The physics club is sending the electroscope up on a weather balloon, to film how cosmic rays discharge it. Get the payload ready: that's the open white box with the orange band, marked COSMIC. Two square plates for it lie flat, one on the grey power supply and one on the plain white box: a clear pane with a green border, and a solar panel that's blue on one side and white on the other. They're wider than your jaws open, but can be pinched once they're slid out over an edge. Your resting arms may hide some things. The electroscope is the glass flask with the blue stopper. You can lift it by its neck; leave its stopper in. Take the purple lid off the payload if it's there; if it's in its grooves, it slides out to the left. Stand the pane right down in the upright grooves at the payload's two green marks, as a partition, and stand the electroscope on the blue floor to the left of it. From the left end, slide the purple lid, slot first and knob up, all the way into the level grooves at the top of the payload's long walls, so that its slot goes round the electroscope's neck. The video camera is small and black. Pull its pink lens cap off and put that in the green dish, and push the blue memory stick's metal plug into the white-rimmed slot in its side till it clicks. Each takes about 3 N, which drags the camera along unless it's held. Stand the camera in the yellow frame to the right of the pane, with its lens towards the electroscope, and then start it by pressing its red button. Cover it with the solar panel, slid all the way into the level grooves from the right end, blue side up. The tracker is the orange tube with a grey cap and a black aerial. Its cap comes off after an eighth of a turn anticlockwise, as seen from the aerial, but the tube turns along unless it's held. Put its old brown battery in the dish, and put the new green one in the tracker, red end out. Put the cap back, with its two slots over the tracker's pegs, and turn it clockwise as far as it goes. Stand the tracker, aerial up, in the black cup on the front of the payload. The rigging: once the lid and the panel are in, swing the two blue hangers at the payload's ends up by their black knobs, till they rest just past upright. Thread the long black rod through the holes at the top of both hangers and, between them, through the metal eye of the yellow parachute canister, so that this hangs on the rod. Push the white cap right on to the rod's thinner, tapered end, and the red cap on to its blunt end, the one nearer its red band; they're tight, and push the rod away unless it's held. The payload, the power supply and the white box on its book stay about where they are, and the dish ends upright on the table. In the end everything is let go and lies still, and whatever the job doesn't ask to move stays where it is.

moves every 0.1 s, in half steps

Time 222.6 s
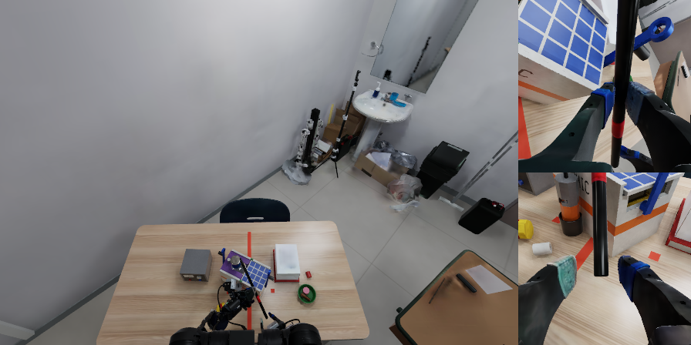C545 R515775312454528585587494549033e572721253 L503758334565537567564425480011e436732260

hold
hold
R500498502502500498466
R500500502502500498466
R500500502500500500480
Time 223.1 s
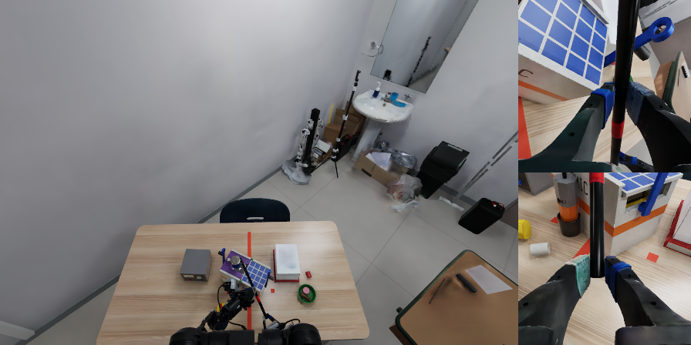C545 R515775313455527585587493549011e572721253 L503758334564537567564426480011e436732260

R500500500500500500490
R500500500500500500490
R500500500500500500490
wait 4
L500500500502500500531
L500500500502500500531
L500502500500500500524
